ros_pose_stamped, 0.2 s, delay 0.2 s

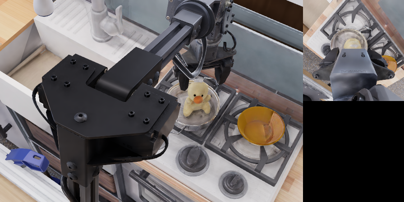R 332 42 112, 0 -1 -100, 74 -67 0, 56. Camera -24 -111 602, 46 33 -83, 58 -81 0
pose: {position: {x: 0.3319, y: 0.0416, z: 0.1121}, orientation: {x: 0.914, y: 0.407, z: -0.004, w: 0.003}}
gripper: {position: 0.0556}

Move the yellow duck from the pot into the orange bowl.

pose: {position: {x: 0.3314, y: 0.0428, z: 0.1017}, orientation: {x: 0.914, y: 0.406, z: 0.003, w: 0.005}}
